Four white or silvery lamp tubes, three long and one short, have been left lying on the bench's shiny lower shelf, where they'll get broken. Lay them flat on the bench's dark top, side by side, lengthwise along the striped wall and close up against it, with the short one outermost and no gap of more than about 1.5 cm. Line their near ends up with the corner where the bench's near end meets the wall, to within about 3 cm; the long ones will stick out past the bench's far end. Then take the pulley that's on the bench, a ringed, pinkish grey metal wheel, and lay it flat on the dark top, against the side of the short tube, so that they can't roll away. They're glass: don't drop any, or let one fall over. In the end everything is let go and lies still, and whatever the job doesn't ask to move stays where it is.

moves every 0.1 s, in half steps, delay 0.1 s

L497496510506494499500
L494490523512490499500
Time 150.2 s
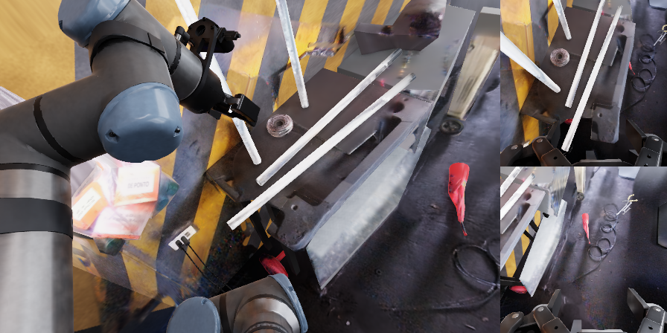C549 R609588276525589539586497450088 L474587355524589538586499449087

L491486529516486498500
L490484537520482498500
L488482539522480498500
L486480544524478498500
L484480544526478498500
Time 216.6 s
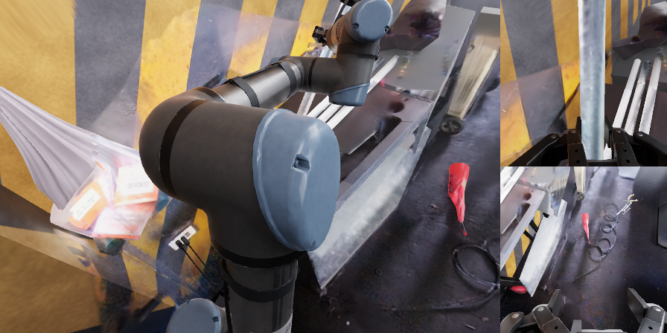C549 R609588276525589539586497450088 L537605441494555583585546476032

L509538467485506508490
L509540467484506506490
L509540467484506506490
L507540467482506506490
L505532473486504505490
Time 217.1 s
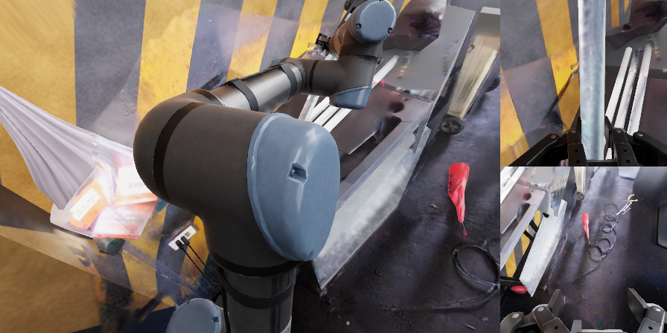C549 R609588276525589539586497450088 L538611436494562579583547470032

L503532474486504505490
L503532474486504505490
L501536474486504505490
L501538472486504505490
L501540470484504506490
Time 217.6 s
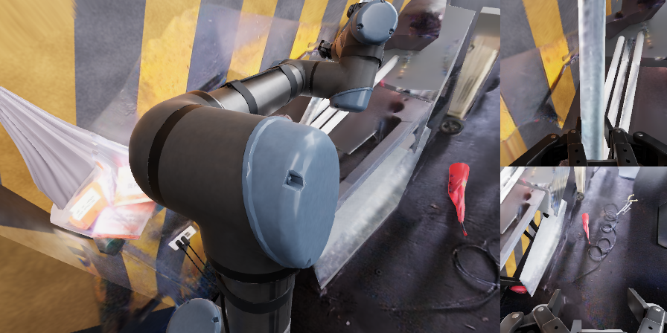C549 R609588276525589539586497450088 L539616432494567574581547464032

L501542470484504506490
L501542470485504508490
L501538474486504505490
L498538474486504505490
L496538474486504505490
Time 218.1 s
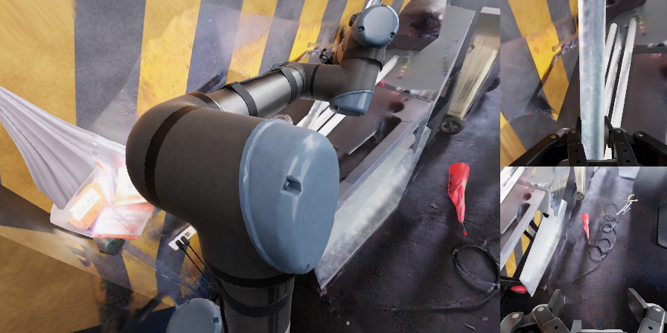C549 R609588276525589539586497450088 L539622428493572569579546459032

L494540475486504505490
L494542475484504506490
L492544475484504506490
L492544475484504506490
L492544475484504506490
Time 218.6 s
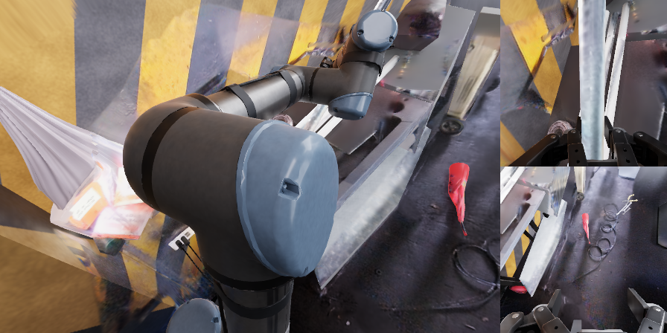C549 R609588276525589539586497450088 L538628424492577564576545454032

L492540477486504505490
L490540479486502505490
L488540479486502505490
L486542479486502505490
L484544479486502505490
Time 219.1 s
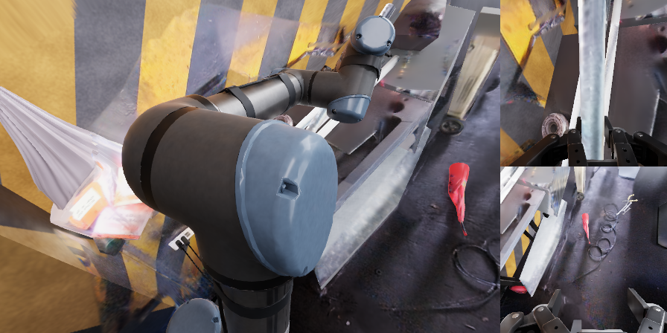C549 R609588276525589539586497450088 L537634421491581558574544450032

L484546479484502506490
L484546479484502506490
L484546479484502506490
L484542481486502503490
L482544482486502503490
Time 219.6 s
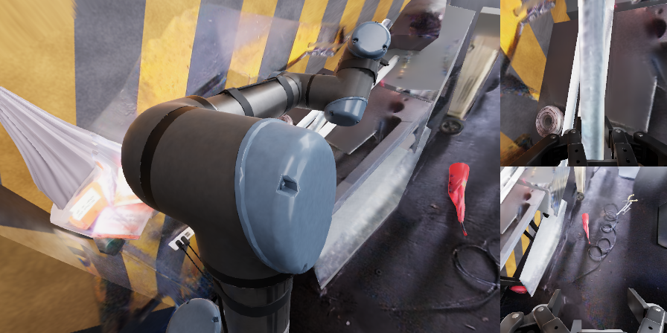C549 R609588276525589539586497450088 L535640418490585552573542446032

L482546482486502503490
L480546482486502505490
L480548480486502505490
L480548480484502506490
L480548480484502506490
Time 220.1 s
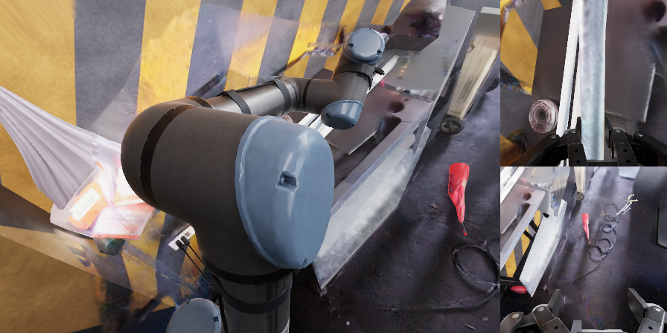C549 R609588276525589539586497450088 L532646415489588547571540442032

L480548480484502506490
L480544482486502503490
L480544482486502503490
L480544482486502503490
L480546480486500505490
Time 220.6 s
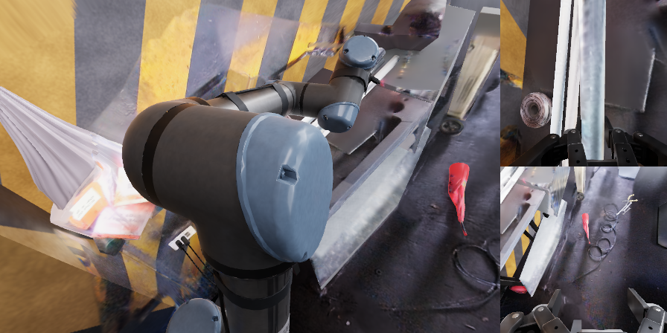C549 R609588276525589539586497450088 L529652412487591540570537439032

L478546480486500505490
L478546478486500505490
L478546478486500505490
L478546478486502503490
L480544480486502503490
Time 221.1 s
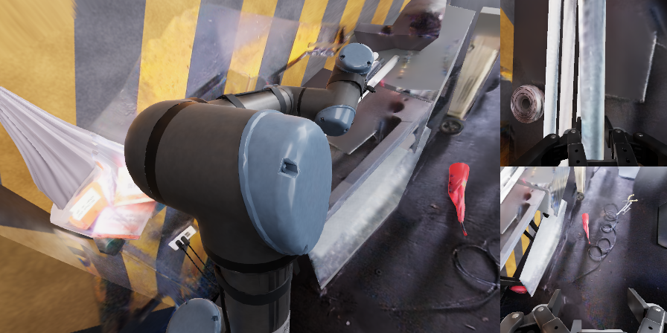C549 R609588276525589539586497450088 L526658409485593534569535436032

L480544480486502503490
L478544480486500503490
L478544480486500505490
L478544478486500505490
L476544478486500505490
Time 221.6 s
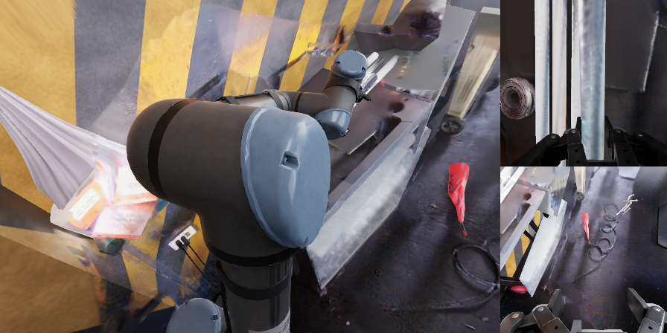C549 R609588276525589539586497450088 L523664406484594528568532434032

L476544478486500503490
L476546476486500503490
L480540480488500503490
L483542486490500503490
L487546489494500503490
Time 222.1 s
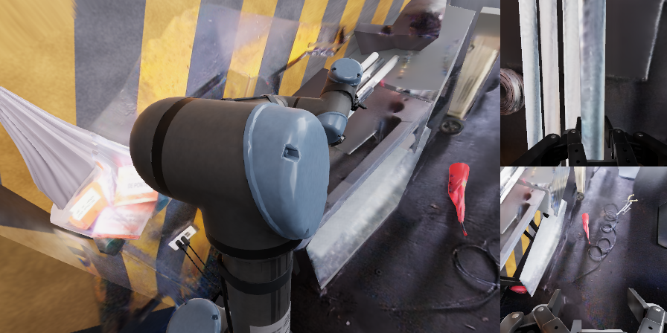C549 R609588276525589539586497450088 L520669403482596522567529432032

L489548493
L492552497
L494548499
L496544500
L496538500
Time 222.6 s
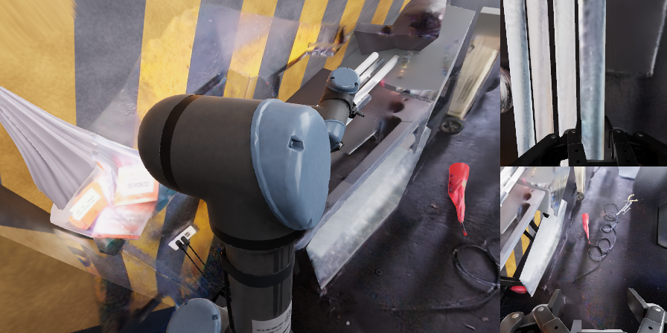C549 R609588276525589539586497450088 L519676402481596521567528431032

L498532500
L498526500
L498520500
L498516500498500500514
L498512500498500500509
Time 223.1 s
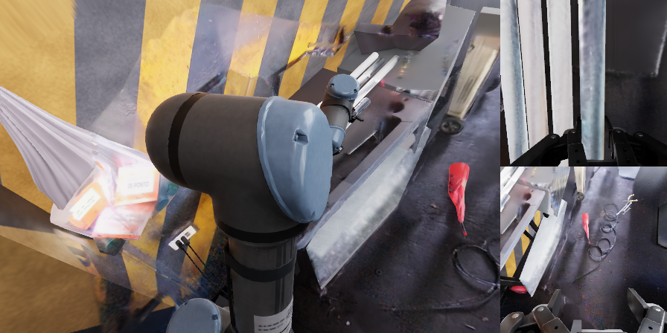C549 R609588276525589539586497450088 L519680402481596521567528431032

L498508500498500500509
L498506500498500500509
L498504500498500500509
L500504500
hold
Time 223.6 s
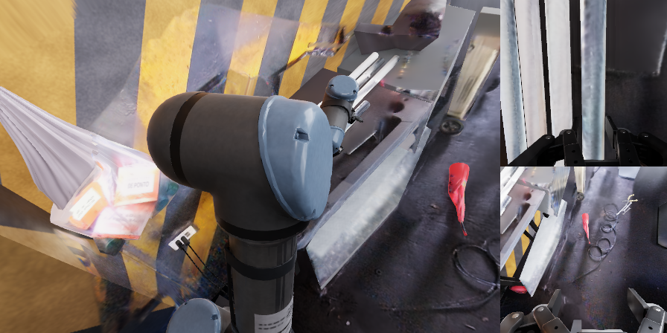C549 R609588276525589539586497450088 L518681402481596520567528431040

hold
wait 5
L504476496
L509452491
L511426489500500500520
L513408489502500500520
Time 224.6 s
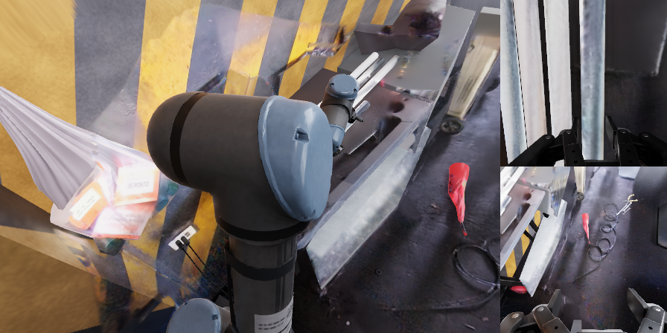C549 R609588276525589539586497450088 L519679401481596519567527431041

L509424491502500500520
L505446493502500500520
L504466496500500500509
L502482498
L500488500
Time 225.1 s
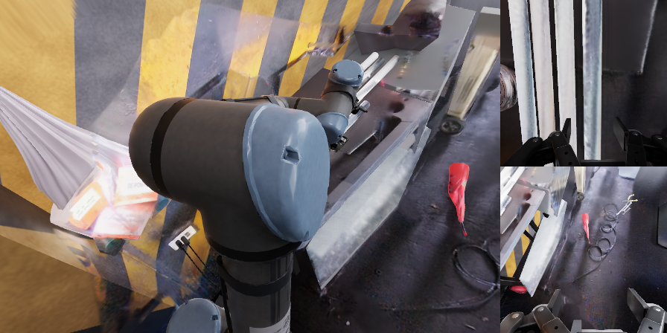C549 R609588276525589539586497450088 L520670400481596519567527431061

L500492500
L500496500
hold
hold
hold
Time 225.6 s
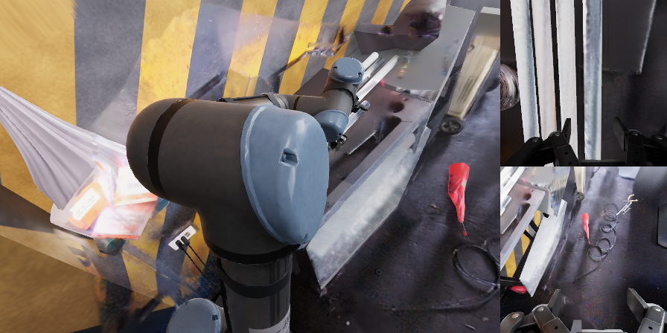C549 R609588276525589539586497450088 L520669400481596519567527431061

hold
L498502502
L495502509498506500500
L490504519496512500500
L481504530490520501500
L474506543486528501500
L465510554482536502500
L456510565480544502500
L447512571478552500500
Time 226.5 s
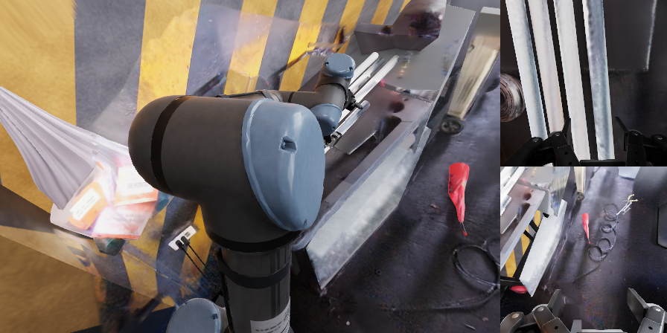C549 R609588276525589539586497450088 L517669405483597517558524422061

L439512578478556498500
L432512583478560496500
L426512585478564496500
L422512586477566494500
L418512586479566492500
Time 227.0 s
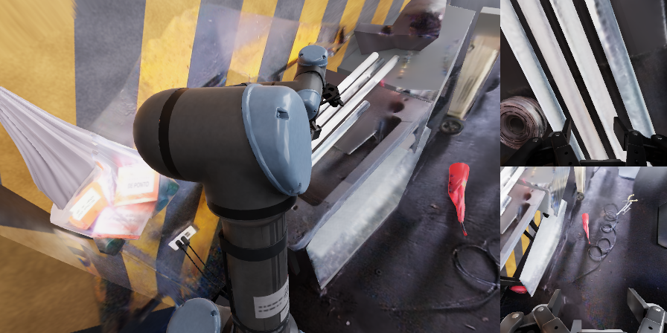C549 R609588276525589539586497450088 L508670417487599510533514407061

L417512582481564492500
L417510578483562490500
L419510574485560489500
L422510566487556489500
L427508559489550491500
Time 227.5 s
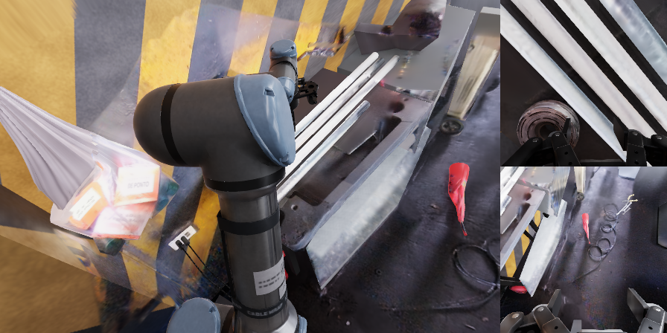C549 R609588276525589539586497450088 L496671429494600504501504400061

L437508550491542491500
L448506539493534493500
L462506528495524494500
L475506516498516496500
L485506509498510498500
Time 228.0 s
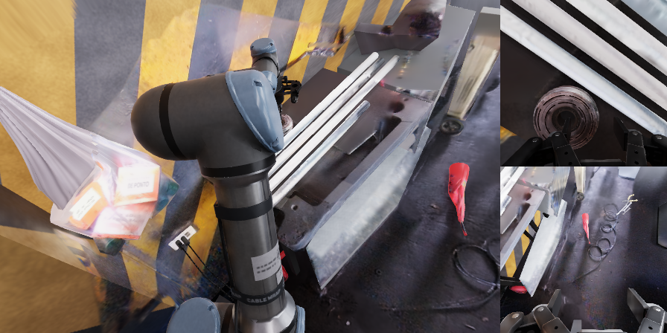C549 R609588276525589539586497450088 L487672436499600501481500402061

L492504505
L496504502
L498504500
L500504500
L500504498
